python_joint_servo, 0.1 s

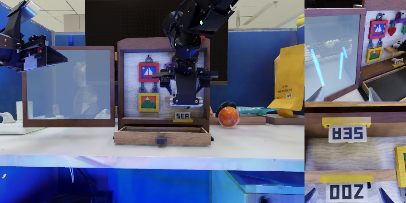R joints 28 117 91 -14 25 -160, 537 -108 133, 80 -6 -60, 8 100 0, 63. L joints -2 84 37 44 32 -1, 422 207 205, 84 -54 -7, -53 -84 8, 46. Camera -39 -17 124, 100 0 -3, 0 -100 0
right.servo_j([0.494, 2.035, 1.593, -0.244, 0.439, -2.793])
right.gripper.move(0.063)
left.servo_j([-0.028, 1.468, 0.642, 0.765, 0.555, -0.009])
left.gripper.move(0.046)

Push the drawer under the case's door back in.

right.servo_j([0.534, 1.930, 1.527, -0.290, 0.482, -2.739])
right.gripper.move(0.064)
left.servo_j([-0.069, 1.451, 0.943, 0.307, 0.405, -0.004])
left.gripper.move(0.038)
